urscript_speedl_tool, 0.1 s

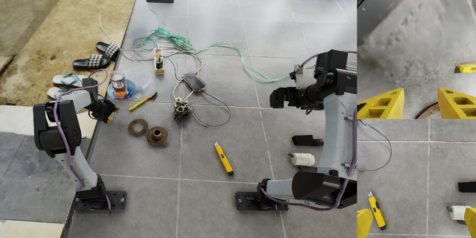R 392 551 417, 0 89 45, 100 1 -2, 94. L -304 815 532, 25 93 28, 63 -38 68, 34. Camera 861, 1 85 53, 100 -2 0

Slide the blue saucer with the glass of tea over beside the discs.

speedl(in_tool([0.000, 0.000, 0.000, 0.00, 0.00, 0.00]), a=5) # right
rq_move(0) # right
speedl(in_tool([0.088, -0.023, 0.003, -0.32, 0.03, -0.15]), a=5) # left
rq_move(167) # left
